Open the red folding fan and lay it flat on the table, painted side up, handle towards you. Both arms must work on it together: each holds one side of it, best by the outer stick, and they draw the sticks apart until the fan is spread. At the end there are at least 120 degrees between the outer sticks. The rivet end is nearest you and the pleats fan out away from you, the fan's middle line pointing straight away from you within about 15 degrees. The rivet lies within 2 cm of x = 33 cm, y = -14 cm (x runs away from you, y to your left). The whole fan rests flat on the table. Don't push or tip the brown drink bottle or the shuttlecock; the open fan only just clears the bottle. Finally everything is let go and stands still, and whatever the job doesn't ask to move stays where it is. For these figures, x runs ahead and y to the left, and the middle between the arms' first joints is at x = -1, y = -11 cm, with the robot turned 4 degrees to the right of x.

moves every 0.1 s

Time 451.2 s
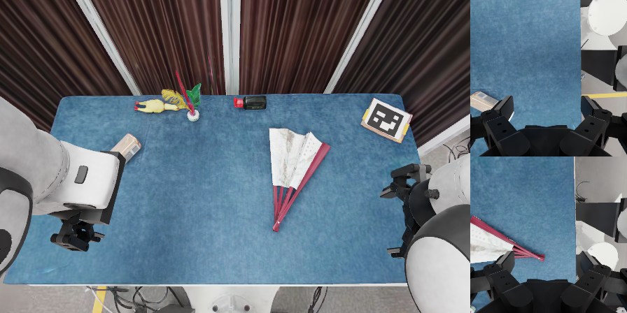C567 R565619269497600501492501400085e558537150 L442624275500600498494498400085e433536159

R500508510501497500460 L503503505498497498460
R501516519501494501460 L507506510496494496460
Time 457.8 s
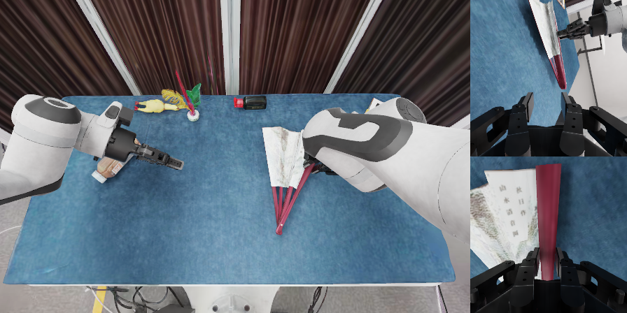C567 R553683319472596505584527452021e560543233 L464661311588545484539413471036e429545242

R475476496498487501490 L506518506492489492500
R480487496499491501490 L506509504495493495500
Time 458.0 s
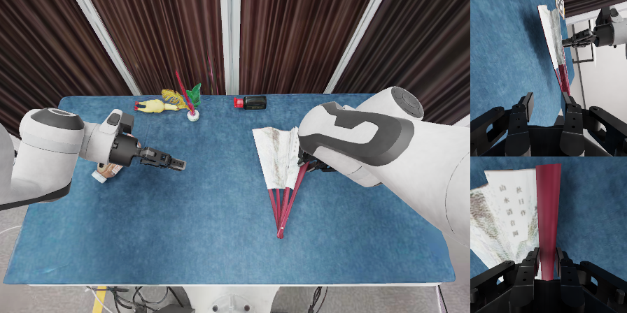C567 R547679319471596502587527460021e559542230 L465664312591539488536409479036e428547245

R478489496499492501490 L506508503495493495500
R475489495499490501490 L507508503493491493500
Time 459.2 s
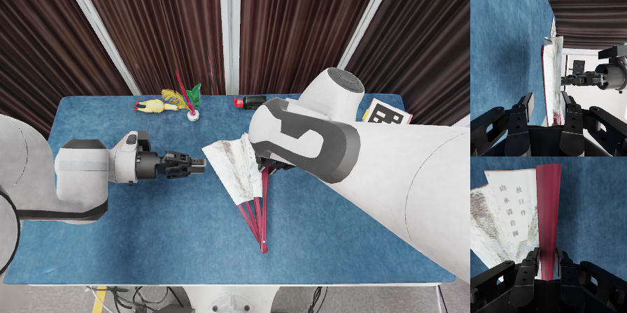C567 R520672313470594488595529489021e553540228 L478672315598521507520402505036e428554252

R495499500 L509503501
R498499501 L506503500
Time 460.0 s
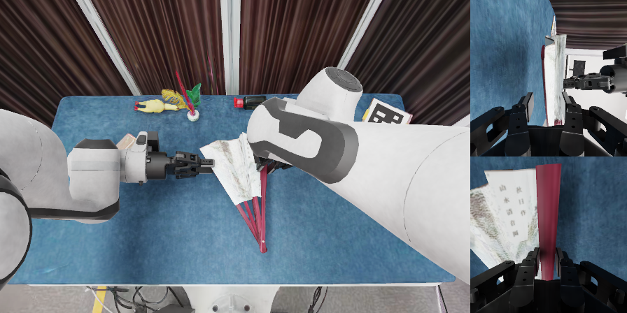C567 R519672313469594488595530490021e553541228 L483673316598521507520402505036e429555253

L504501500
L502500500
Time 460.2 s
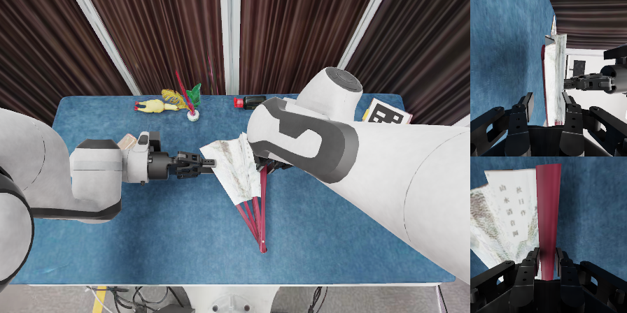C567 R519672313469594488595530490021e553541228 L484673316598521507520402505036e430555253

hold
hold
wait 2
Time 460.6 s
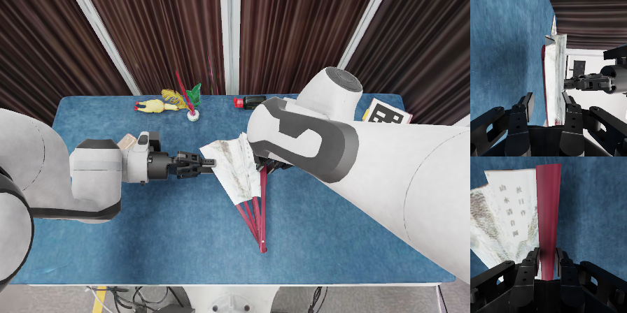C567 R519672313469594488595530490021e553541228 L484673316598521507520402505036e430555253

L500500500500500500464
L500499500501500501464
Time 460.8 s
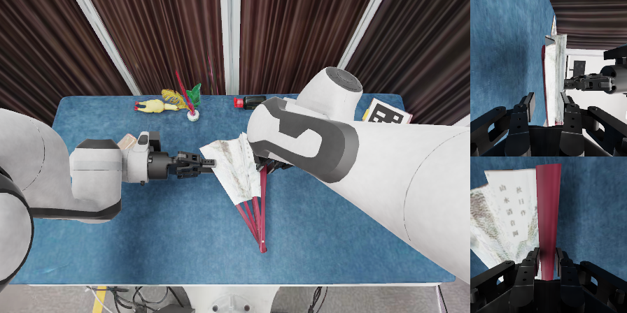C567 R519672313469594488595530490021e553541228 L484673316598521508520402505028e430555253

L500499500501500501467
L500499500500500500477
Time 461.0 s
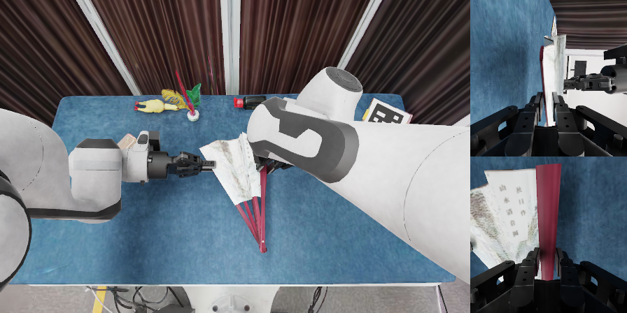C567 R519672313469594488595530490021e553541228 L484673316597521508521402504013e430555253

L500500499500500500487
L500500500501501500493
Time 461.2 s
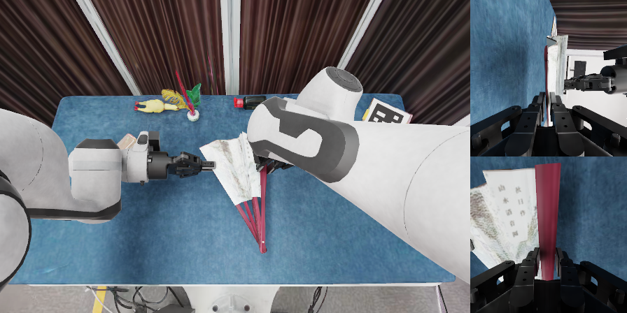C567 R519672313469594488595530490021e553541228 L484673316597521508521402505007e430555253

L500500500500500500493
L500500500500500500493
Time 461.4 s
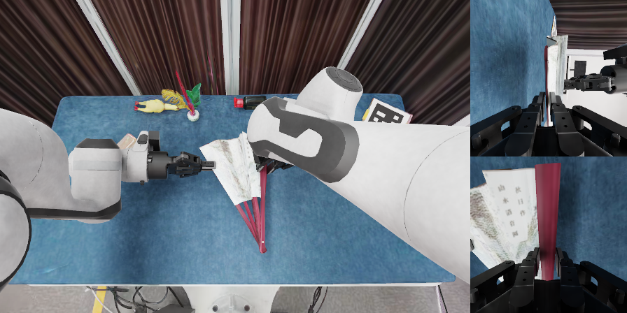C567 R519672313469594488595530490021e553541228 L484673316597521508521402505007e430555253

hold
R504501500499502499490 L498500498
R508501499499505499490 L496500497500498500493
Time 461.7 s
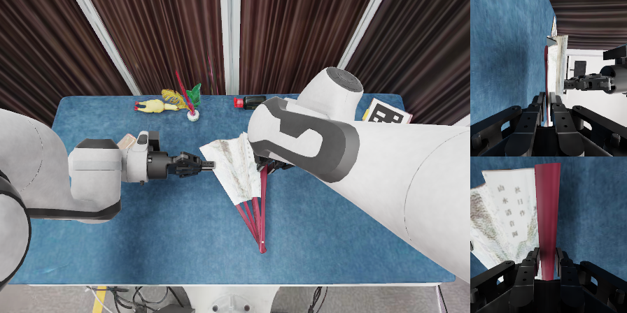C567 R520672313469594488595529488021e553541228 L483673316597521508521402505007e429555253

R518502498499510499490 L490499494501495500493
R524502497499514499490 L487497491501492500493
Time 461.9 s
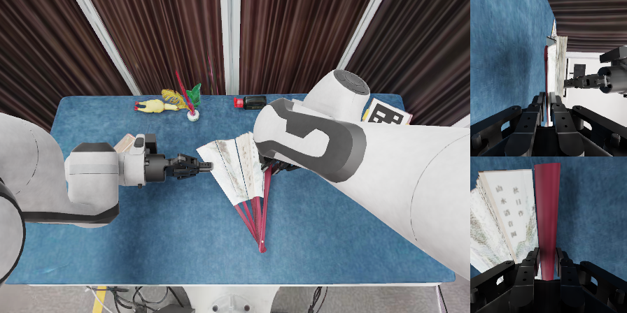C567 R524673313469594489594529479021e554540228 L481673315597521512520402505007e429554252

R528502493499517500490 L485497489501491501493
R527502492498517499490 L486497489501491501493
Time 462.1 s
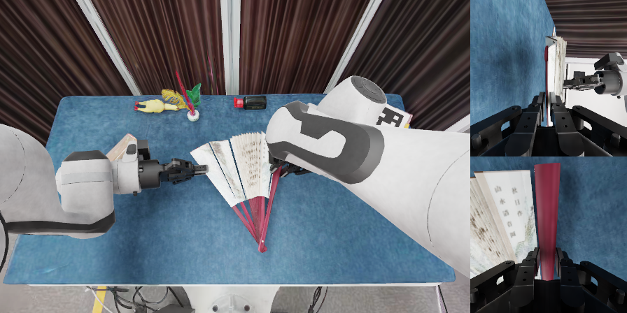C567 R530674312468594492590528467021e556539226 L478672312596521519520402506007e428551249

R526502490498517499490 L486498489501491501493
R525501489498516499490 L486498489501491501493
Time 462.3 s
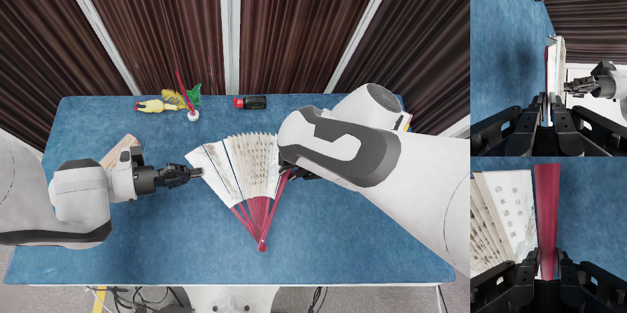C567 R535674310468595494586526455021e557538224 L475672310594521525520402506007e427549247

R524501486499517500490 L486498488501491501493
R524500485499517499490 L487498488501491501493
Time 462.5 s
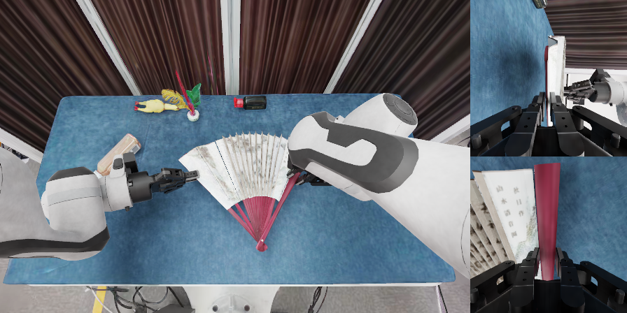C567 R541675307468595497579525444021e558537222 L472671308593521531520402507007e426547244

R522500483499517499490 L487498488501491501493
R520500482498517499490 L487498488501491501493
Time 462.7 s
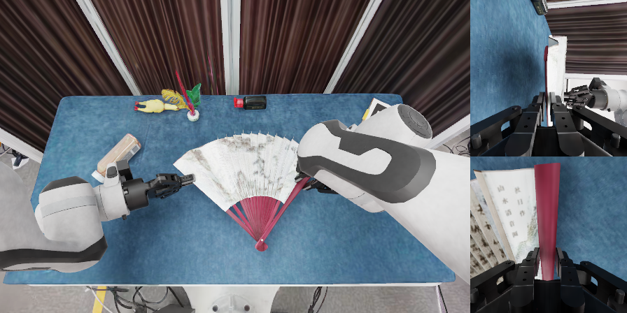C567 R544675305468595499574524437021e559536220 L470671306591521536520402507007e426546243

R519501480498518499490 L488498487501491501493
R518500479499517499490 L489498487501491500493
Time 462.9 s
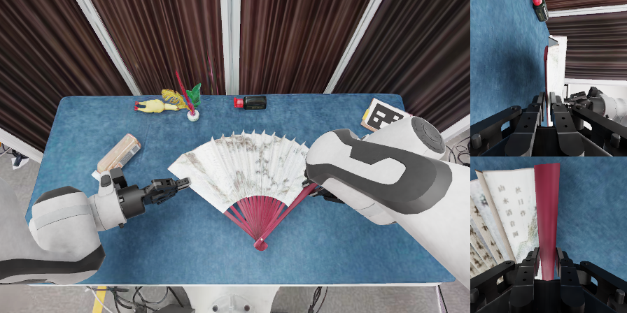C567 R549675301469595502564522427021e559534217 L468671303588521542520402508007e425544240

R516500477499517499490 L489498487501491500493
R515499476498517500490 L489498487501491501493
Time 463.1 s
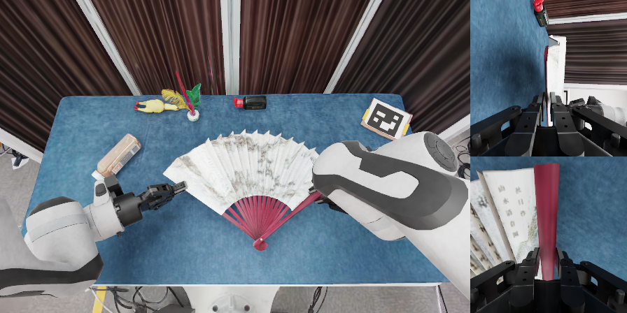C567 R553676295470595505552521417021e560533212 L465670300585521548519402508007e425542238

R508499486499510500490 L494499492500495501493
R505498487500508500490 L495499493500496501493
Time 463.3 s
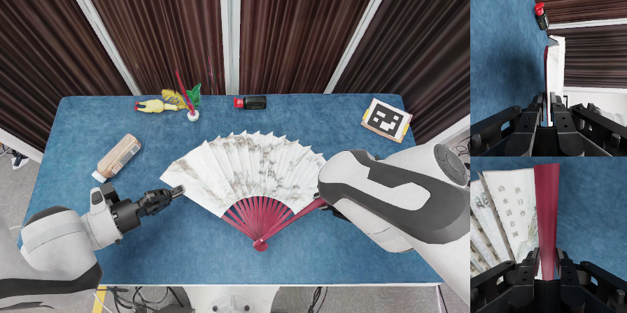C567 R555676292471595507546520414021e560532210 L464670298583521551519402508007e424541236

R506499487499510499490 L494500494500495500493
R507499483499511499490 L493500490500494500493
